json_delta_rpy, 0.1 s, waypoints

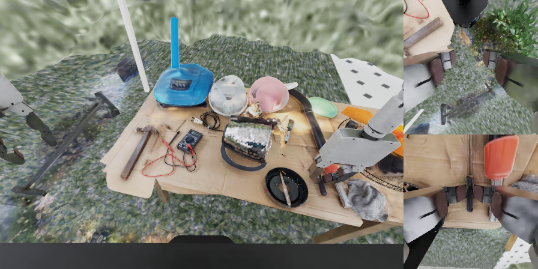R 376 -480 710, -2 -1 -100, -19 -98 1, 19. L 390 545 898, -14 -16 -98, -72 69 -1, 83. Base. Head 0 50. Camera 62 -2 1373, 64 0 -77, 0 -100 0

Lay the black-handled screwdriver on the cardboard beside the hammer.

{"right": {"position": {"x": -0.3, "y": 1.4, "z": 10.3}, "rotation": {"roll": 0.2, "pitch": -0.5, "yaw": -0.2}}, "left": {"position": {"x": -0.3, "y": 0.1, "z": 0.0}, "rotation": {"roll": 0.0, "pitch": -0.2, "yaw": 0.1}}, "head": {"pan": 0.2, "tilt": 0.0}}
